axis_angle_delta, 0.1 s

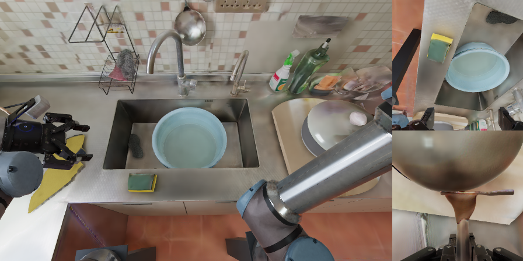R 425 -810 123, -1 21 -98, 100 9 0, 19. L 340 245 261, 17 -68 -71, 97 24 0, 88. Camera 86 -21 748, 48 -6 -88, -9 -100 1

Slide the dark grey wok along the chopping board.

right position: 1.3 0.8 -0.1; rotation: -0.01 0.00 1.00 3.4; gripper: 0.0
left position: 0.0 0.0 0.0
